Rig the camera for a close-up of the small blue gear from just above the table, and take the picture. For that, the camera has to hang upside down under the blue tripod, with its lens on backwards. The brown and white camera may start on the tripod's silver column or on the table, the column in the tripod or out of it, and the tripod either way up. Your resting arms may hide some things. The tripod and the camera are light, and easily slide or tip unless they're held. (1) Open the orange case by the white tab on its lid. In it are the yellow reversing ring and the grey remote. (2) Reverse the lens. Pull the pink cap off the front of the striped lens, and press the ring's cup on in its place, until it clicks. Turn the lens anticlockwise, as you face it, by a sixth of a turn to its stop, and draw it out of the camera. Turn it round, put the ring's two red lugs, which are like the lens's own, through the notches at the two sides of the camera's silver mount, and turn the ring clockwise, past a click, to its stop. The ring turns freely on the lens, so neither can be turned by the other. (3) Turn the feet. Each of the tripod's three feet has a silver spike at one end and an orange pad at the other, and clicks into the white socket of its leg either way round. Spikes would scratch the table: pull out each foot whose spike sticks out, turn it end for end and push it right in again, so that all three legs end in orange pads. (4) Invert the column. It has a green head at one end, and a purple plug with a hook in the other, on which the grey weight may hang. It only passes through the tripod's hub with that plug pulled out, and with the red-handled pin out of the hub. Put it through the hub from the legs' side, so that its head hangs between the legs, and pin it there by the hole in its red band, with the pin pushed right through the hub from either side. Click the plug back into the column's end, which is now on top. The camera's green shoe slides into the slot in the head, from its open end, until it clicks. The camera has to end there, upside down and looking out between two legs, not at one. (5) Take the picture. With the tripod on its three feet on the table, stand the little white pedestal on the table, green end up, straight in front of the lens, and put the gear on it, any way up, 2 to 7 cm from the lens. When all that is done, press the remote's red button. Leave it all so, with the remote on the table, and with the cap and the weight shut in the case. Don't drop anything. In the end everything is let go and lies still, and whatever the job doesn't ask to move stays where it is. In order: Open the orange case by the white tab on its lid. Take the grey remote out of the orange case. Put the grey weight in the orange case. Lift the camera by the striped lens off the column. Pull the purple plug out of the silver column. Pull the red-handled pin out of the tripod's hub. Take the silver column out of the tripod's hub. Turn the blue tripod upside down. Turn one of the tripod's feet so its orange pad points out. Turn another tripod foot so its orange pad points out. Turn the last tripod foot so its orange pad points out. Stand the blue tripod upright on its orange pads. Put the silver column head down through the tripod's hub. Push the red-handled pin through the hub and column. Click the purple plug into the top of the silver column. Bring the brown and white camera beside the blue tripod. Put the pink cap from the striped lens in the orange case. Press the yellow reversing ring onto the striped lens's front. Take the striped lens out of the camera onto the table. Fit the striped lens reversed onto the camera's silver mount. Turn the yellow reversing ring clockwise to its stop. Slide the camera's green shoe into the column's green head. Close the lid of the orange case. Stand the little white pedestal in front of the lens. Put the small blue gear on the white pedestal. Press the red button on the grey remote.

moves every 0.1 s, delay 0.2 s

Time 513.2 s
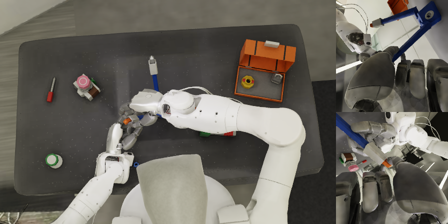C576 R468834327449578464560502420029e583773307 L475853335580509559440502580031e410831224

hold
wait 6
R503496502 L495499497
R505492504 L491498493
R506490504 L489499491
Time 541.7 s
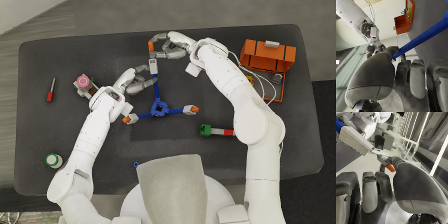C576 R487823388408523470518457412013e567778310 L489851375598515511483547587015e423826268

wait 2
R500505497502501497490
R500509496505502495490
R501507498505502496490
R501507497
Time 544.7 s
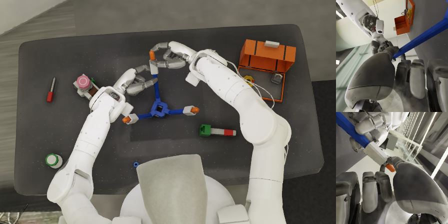C576 R488833384408529474514462409013e572780309 L489851374598515510484547587015e423826268

R500505497
R500505497
R500505497
R500505496
R500505496
R500505497
R500505497
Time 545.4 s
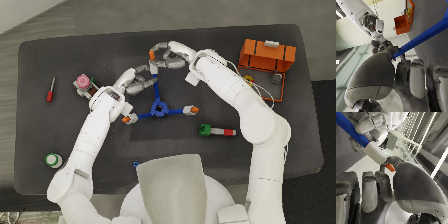C576 R488833384408529474514462409013e572780309 L489851374598515510484547587015e423826268

R500505497
R500505497499499498520
R500505497499499498520
R500505497499499499515
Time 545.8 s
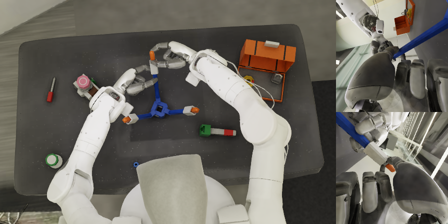C576 R488833384408529474514462409014e572780309 L489851374598515510484547587015e423826268

hold
hold
hold
hold
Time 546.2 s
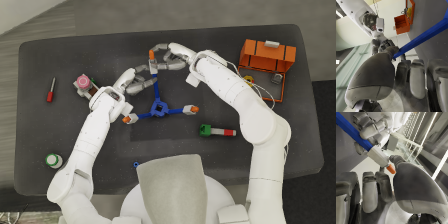C576 R488835383408530473514461409028e572780309 L488851375598515511483547587014e423826268

R499494502499500501500
R498489504498500501500
R499490504498500501500
R499490504498500502500
R498488505497500502500
R498490504
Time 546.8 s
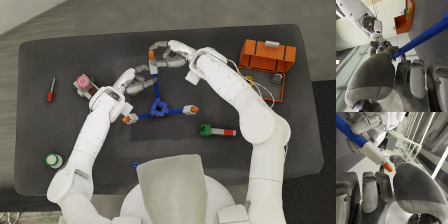C576 R487830384408526472515458410028e571780310 L489851375598515511483547587014e423826268

R499496502
hold
hold
hold
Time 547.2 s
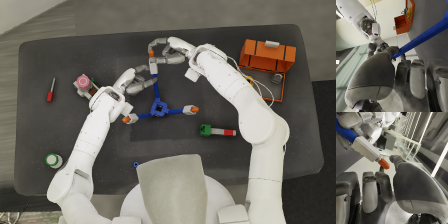C576 R487828385408525471516457411028e571779310 L489851375598515511483547587014e423826268

hold
R500501500
R500501500499500500470
R500501500500500500470
R500500500500500500489
R500500500500500500489
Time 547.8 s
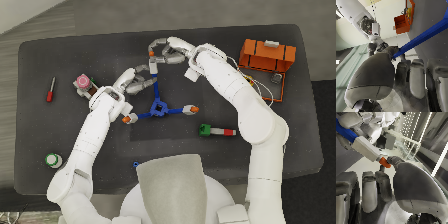C576 R487828385408525471516457411014e571780310 L489851374598515511483547587014e423826268

R500500500500500500489
R500502499
R500504498
R501505497
R501506496
R500507496
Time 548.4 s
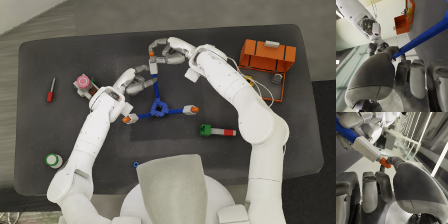C576 R487828385407524472516457411014e571780310 L489851374598515511483547587014e423826268

R500508496
R500509495
R500509495
R500508495
